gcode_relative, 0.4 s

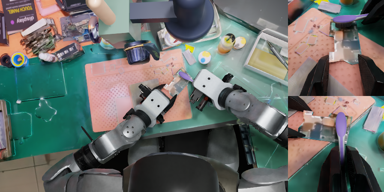R 212 -39 17, 38 61 -70, 83 -55 -3, 7. L 191 30 12, 60 -54 -59, -68 -73 -2, 35. Camera 154 -12 865, 3 13 -99, 0 -99 -13

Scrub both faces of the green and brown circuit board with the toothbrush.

T1 G91 G1 X-0.4 Y-1.2 Z2.9 A0.2 B0.0 C0.1 S0.0
T2 G91 G1 X0.0 Y0.0 Z0.0 A0.0 B0.0 C0.0 S47.3
